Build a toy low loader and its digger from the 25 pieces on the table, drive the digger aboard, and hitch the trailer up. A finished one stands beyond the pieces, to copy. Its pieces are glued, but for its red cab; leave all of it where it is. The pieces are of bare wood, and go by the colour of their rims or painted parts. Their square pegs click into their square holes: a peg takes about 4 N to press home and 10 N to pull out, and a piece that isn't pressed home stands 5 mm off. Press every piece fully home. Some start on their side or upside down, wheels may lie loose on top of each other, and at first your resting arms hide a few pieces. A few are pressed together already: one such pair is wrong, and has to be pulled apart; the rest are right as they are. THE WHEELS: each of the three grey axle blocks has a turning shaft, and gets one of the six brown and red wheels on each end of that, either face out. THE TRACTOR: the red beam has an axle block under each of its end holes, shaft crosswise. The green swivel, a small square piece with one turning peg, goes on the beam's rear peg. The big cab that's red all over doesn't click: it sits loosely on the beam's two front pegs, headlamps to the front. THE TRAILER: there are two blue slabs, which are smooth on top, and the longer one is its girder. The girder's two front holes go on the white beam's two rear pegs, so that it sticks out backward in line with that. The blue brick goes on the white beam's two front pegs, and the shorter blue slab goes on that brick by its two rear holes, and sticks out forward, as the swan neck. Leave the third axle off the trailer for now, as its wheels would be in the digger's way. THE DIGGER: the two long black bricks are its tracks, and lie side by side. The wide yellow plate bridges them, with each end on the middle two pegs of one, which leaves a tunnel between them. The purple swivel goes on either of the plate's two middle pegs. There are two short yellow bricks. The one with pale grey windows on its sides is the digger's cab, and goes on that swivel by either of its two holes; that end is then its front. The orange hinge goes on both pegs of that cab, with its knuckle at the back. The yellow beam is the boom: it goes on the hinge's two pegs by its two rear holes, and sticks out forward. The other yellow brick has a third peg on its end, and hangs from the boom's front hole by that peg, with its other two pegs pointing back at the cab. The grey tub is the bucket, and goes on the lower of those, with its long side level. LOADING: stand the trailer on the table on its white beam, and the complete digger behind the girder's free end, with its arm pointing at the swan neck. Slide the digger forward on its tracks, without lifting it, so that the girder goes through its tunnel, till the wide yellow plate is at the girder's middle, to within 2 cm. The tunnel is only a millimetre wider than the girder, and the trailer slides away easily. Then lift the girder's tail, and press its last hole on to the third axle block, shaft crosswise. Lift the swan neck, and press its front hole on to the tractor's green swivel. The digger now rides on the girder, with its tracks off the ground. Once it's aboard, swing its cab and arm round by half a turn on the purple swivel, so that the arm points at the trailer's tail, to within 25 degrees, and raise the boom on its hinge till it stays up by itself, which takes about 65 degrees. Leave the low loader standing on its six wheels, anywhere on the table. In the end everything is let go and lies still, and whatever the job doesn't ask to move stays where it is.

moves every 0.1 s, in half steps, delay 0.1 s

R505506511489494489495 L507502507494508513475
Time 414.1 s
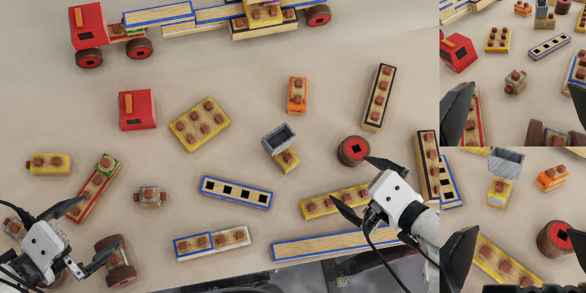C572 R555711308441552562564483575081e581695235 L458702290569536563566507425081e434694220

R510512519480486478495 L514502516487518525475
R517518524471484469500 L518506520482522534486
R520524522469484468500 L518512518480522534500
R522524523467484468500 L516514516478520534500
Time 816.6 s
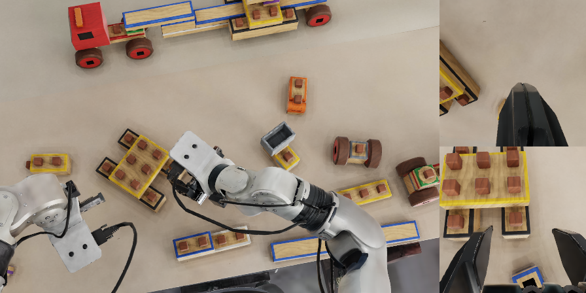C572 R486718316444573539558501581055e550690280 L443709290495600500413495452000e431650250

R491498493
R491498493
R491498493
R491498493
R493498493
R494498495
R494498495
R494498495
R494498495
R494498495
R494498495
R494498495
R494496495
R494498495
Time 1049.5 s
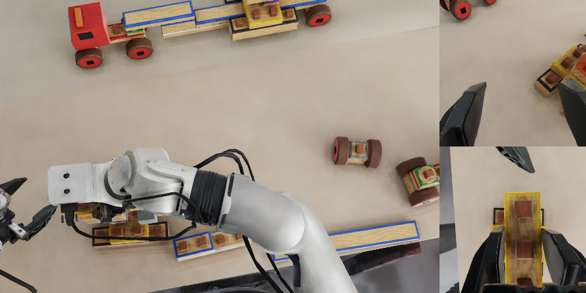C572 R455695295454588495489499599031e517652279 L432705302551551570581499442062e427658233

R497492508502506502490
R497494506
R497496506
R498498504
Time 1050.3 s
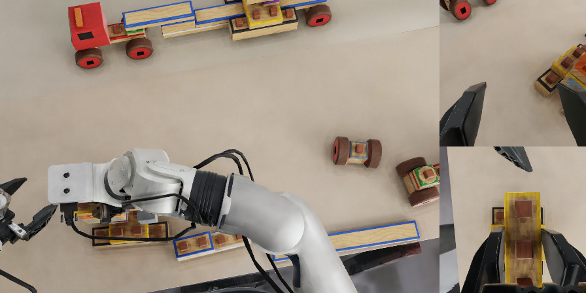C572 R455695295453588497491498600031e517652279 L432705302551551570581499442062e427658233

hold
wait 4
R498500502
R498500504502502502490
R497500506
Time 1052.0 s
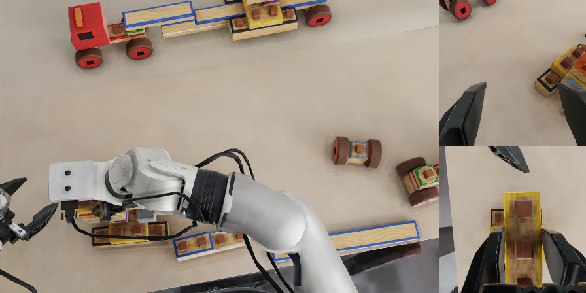C572 R455695296452588498492498600031e518652279 L432705302551551570581499442062e427658233

R498502500
R498504498
R500504498
R500504498
R500504496
hold
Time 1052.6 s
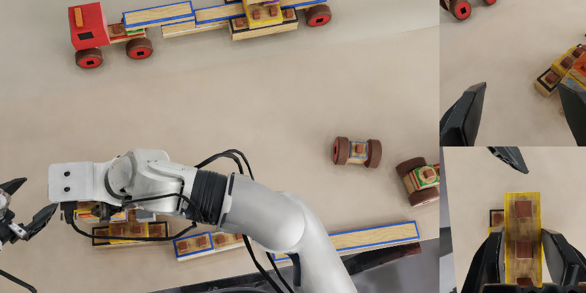C572 R455695296452588499492497600031e518653279 L432705302551551570581499442062e427658233

hold
hold
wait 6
R500502500496500500490
R500504500
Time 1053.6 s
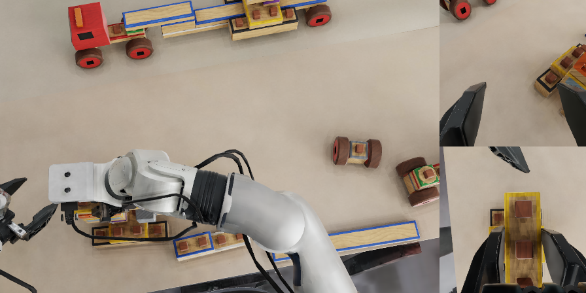C572 R455696296452588498492498600031e518653279 L432705302551551570581499442062e427658233

R502508502496500498490
R502512500
R504514500
R504516498498500496490
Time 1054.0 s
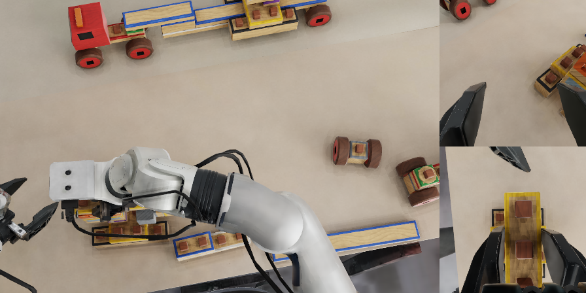C572 R455696296452588496492500600031e517653279 L432705302551551570581499442062e427658233

R506518499499500494490
R508522499499500492490
R510526497499500492490
R512528497499502490490
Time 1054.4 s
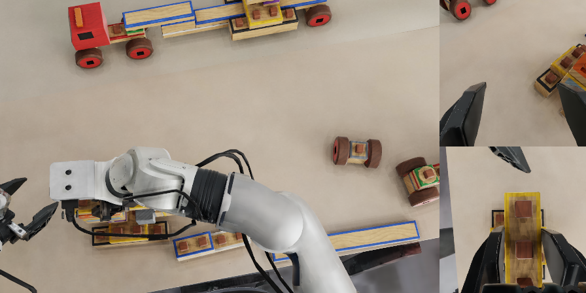C572 R455697296452587496491500600031e517654279 L432705302551551570581499442062e427658233

R513528495497502490490
R510524497497502492490
R511522495497500492490
R509520495499500492490
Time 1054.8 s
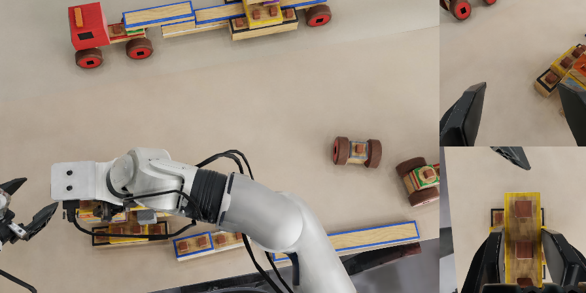C572 R455697296452588496492500600031e517654279 L432705302551551570581499442062e427658233

R511520495499500492490
R510520497499500492490
R509520495497500492490
R510520497499502492490
R510520497499502492490
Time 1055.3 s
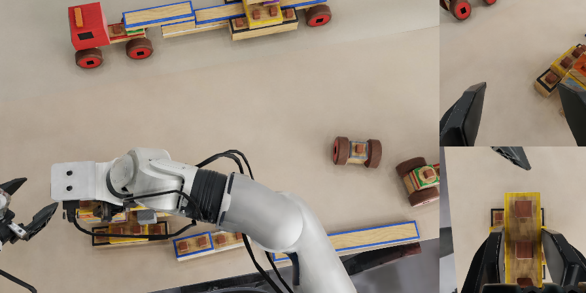C572 R455697296452588496492500600031e517654279 L432705302551551570581499442062e427658233

R509520495499500492490
R508518497497500492490
R508518497497500492490
R510520497499500492490
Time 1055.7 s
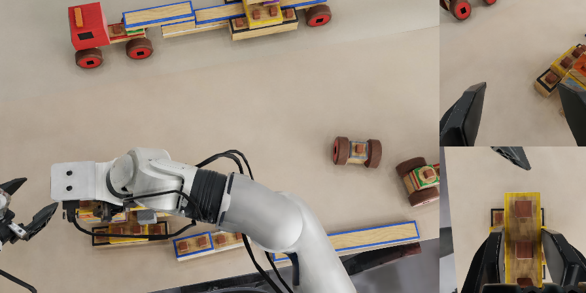C572 R455697296452588496492500600031e517654279 L432705302551551570581499442062e427658233

R511520495499500492490
R511520495499500492490
R510520497497502492490
R508518497497502494490
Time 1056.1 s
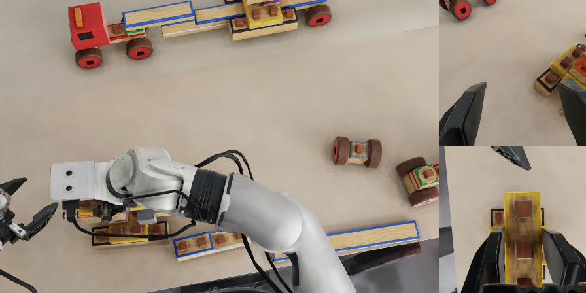C572 R455697296452588496491500600031e517654279 L432705302551551570581499442062e427658233

R504508498498502496490
R500498500500500500490
R502500500500500500517
R502500500500500500517
R502500500500500500514
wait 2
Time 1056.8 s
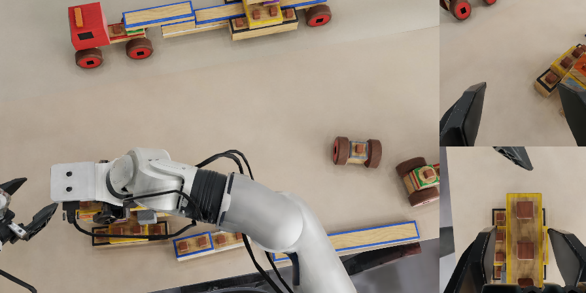C572 R455697295452588495491501600046e518654279 L432705302551551570581499442062e427658233

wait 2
R504494502
R506484503
R512466501
R514450500
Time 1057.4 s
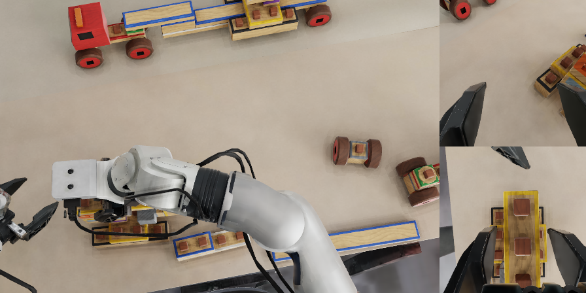C572 R456695296452588496492500600046e518653279 L432705302551551570581499442062e427658233

R510464497
R504484496
R500496496
hold
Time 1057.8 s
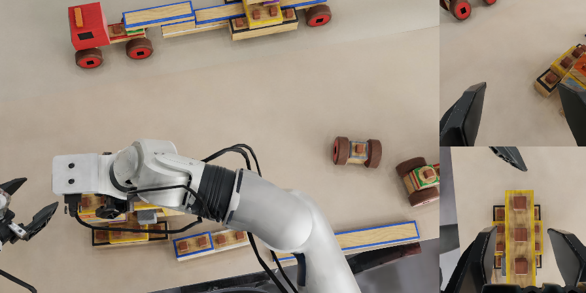C572 R457691296452588495492501600046e519650279 L432705302551551570581499442062e427658233

hold
hold
hold
hold
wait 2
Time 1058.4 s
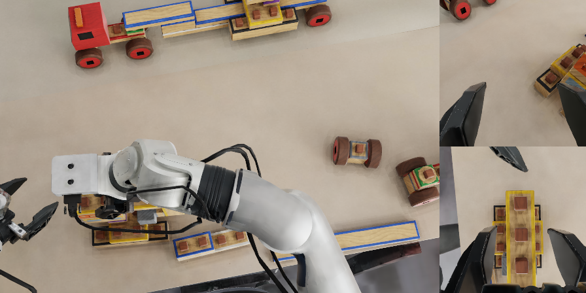C572 R457690296452588496492500600046e520649279 L432705302551551570581499442062e427658233

hold
R512472497500500504509
R523446495497498508509
R530428487497496512505
R518456486497494508500
R533474480496492514500
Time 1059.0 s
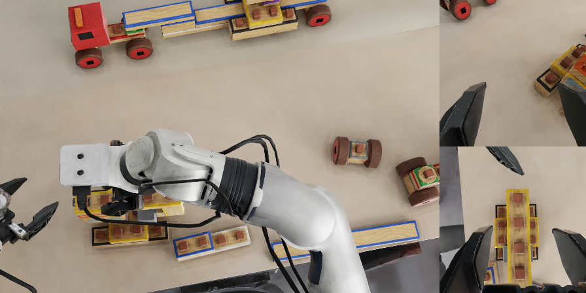C572 R462680296447585495492500600055e528646280 L432705302551551570581499442062e427658233

R551482476496492522500
R566478471495490528500
R563488457493484527500
R561492457494484532500
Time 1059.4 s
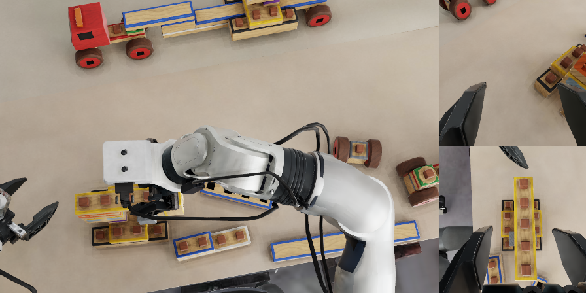C572 R474677294437577491489503599055e544648283 L432705302551551570581499442062e427658233

R559496458497484530500
R557504460499484530500
R555512460498484532500
R558518464496484532500
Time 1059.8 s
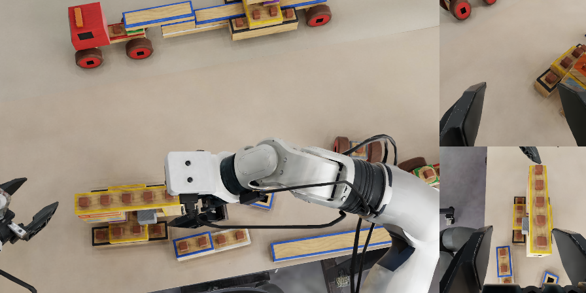C572 R487679290425564485485505599055e562656280 L432705302551551570581499442062e427658233

R542534469501486526500
R527550475504488521500
R520562480504490519500
R512542487503492512500
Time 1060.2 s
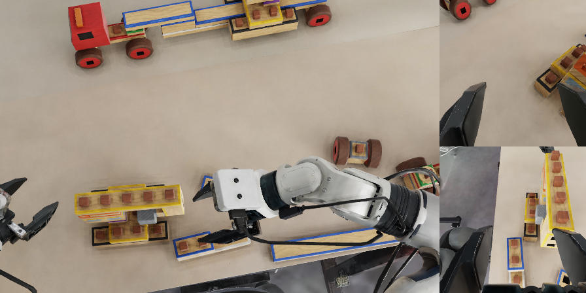C572 R495688286418554481480504598055e573664274 L432705302551551570581499442062e427658233

R503548490503494506500
R497560492502494504500
R499578492
R496556496
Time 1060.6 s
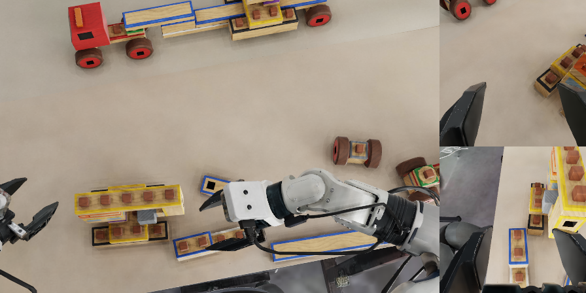C572 R496699285417552479477504597055e575670272 L432705302551551570581499442062e427658233

R496548498
R496542496
R496542496
R496534496
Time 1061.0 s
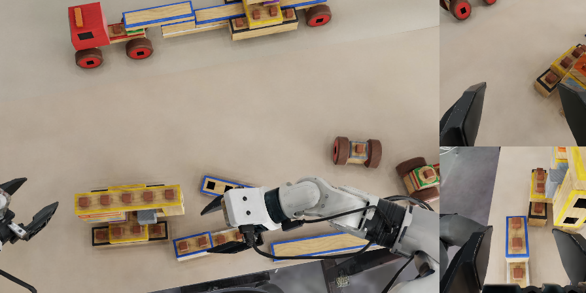C572 R496707286417552480477503597055e574675272 L432705302551551570581499442062e427658233

R497528494
R497522494
R495520493
R495518491
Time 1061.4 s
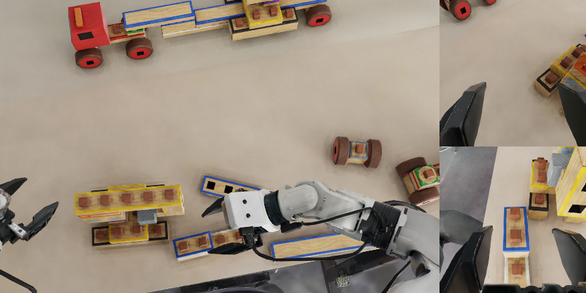C572 R496711286417552480477502597055e574677272 L432705302551551570581499442062e427658233

R495518491
R495516491
R495512491
R495506491
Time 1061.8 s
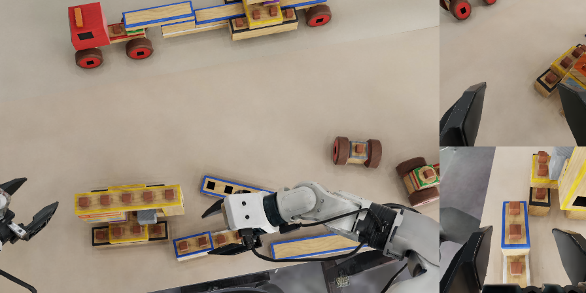C572 R496714286417553480478502597055e573679272 L432705302551551570581499442062e427658233

R495502491
R495500489
R495500489
R495500489
R495500489
R495500489
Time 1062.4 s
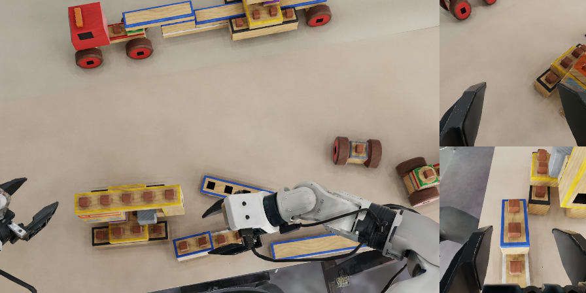C572 R496715286417552480478502597055e573679272 L432705302551551570581499442062e427658233

R495498491
R497498494
R496498496
hold
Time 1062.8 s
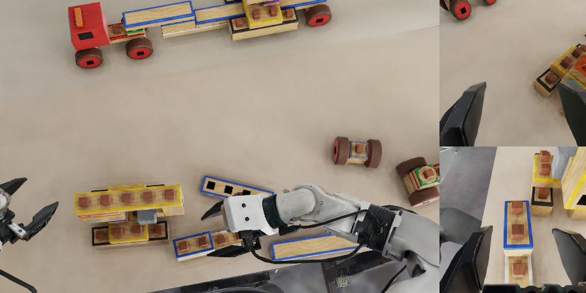C572 R496714285417551479477502597055e573680272 L432705302551551570581499442062e427658233

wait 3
R485516492502500502500
R471534487504502504500
R467542488
R474540497
R486528500
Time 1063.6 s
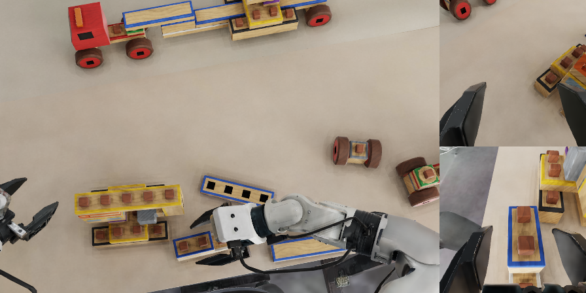C572 R490720282415549480477501597055e570684273 L432705302551551570581499442062e427658233

R494522501
R498512502500502498460
R500506500500500498460
R502504500500500498460
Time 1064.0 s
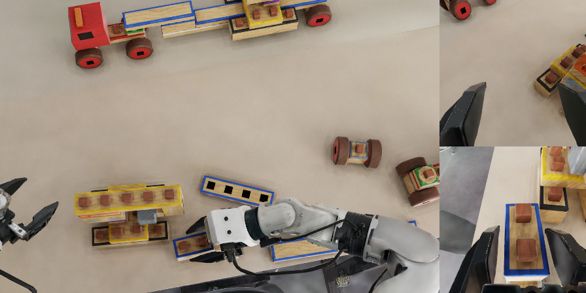C572 R489722283416550481478500597031e569686273 L432705302551551570581499442062e427658233

R502502500500500498470
R502502500500500498470
R500502500500500500470
R502494500
R502486500
R500460500
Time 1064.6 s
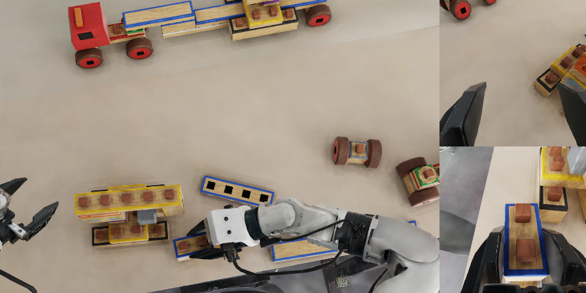C572 R489722282416550481478501597031e569685273 L432705302551551570581499442062e427658233

R498436500
R498448500
R498474498
R498492500
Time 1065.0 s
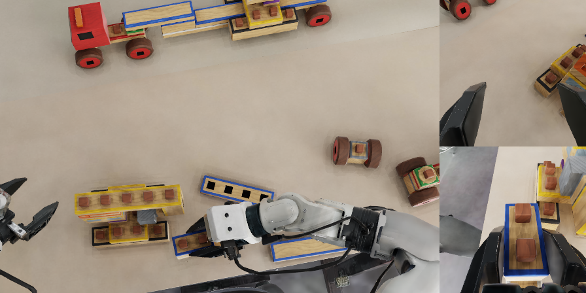C572 R489715282416550480478501597031e570682274 L432705302551551570581499442062e427658233

R500494504
R500494504
R500494504
R500494504
R500494504
R500494504
R500496502
hold
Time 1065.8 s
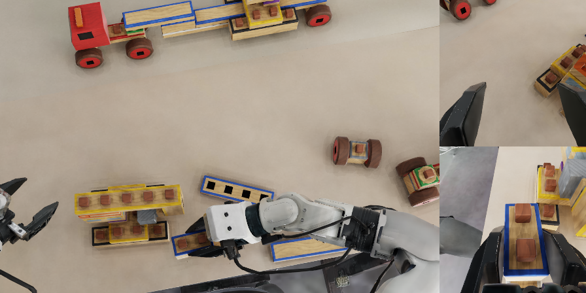C572 R489714282416550481478500598031e571681274 L432705302551551570581499442062e427658233

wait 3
R514486516500512500490
R527472527500526500490
R536478536498538500490
R536492536496540502490
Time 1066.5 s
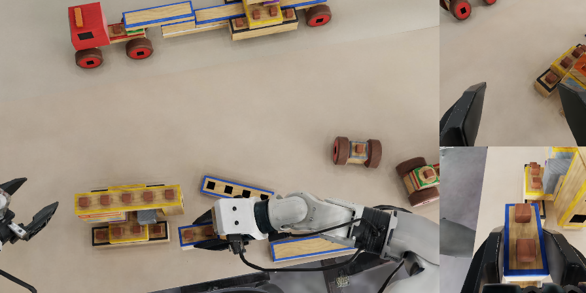C572 R493711287414551493491499600031e574678271 L432705302551551570581499442062e427658233

R540504541496544502490
R543504543498544502490
R541500543500544502490
R541500543500544502490
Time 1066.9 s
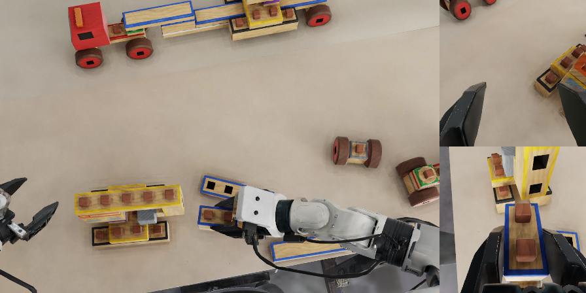C572 R502712295416552516519501598031e579676266 L432705302551551570581499442062e427658233

R541502543500544502490
R543504543500546502490
R545504543500546502490
R547504544500546502490
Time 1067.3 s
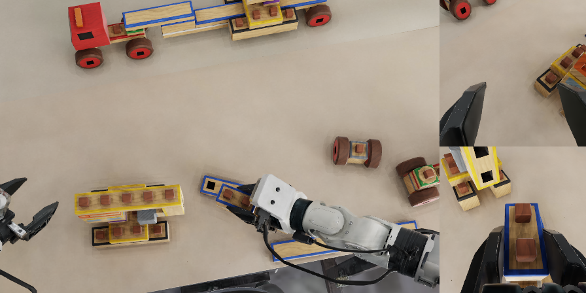C572 R509712302423552538545500589031e582674262 L432705302551551570581499442062e427658233

R547504546500546502490
R547506546498546502490
R549506546498546500490
R551508546498546500490
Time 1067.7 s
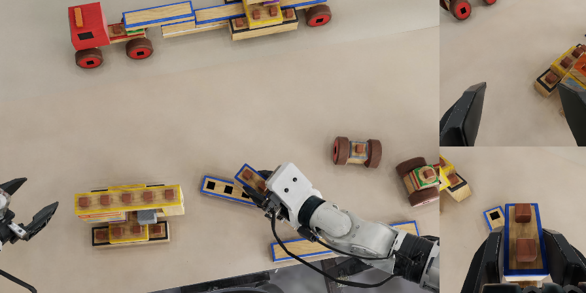C572 R517713310436552558568501574031e583674261 L432705302551551570581499442062e427658233

R555508547500546500490
R555508547500548500490
R553508546500548500490
R551508546498548500490
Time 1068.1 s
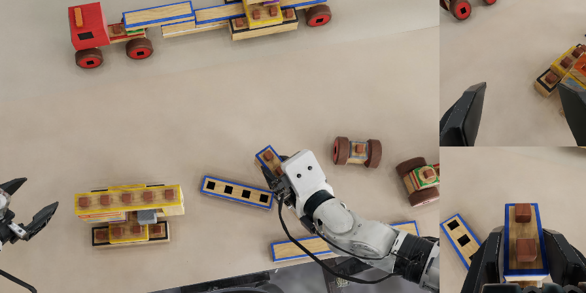C572 R526714318455552573585501552031e582675261 L432705302551551570581499442062e427658233

R555510547498548500490
R551510544500544500490
R537506532502530500490
R531508528502526498490
